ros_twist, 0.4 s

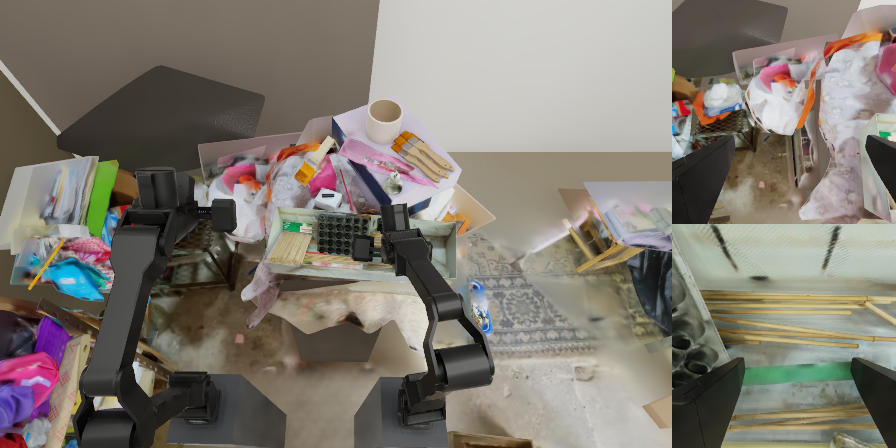R 364 -182 -16, 48 2 -88, -5 -100 -5, 68. L 352 236 190, 73 1 -68, 1 -100 -1, 86. Camera -82 -47 864, 51 0 -86, 2 -100 1

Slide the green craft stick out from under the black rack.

right_twist: {linear: {x: -0.001, y: -0.002, z: -0.012}, angular: {x: 0.00, y: 0.00, z: 0.00}}
right_gripper: {position: 0.070}
left_twist: {linear: {x: 0.000, y: 0.000, z: 0.000}, angular: {x: 0.00, y: 0.00, z: 0.00}}
left_gripper: {position: 0.086}
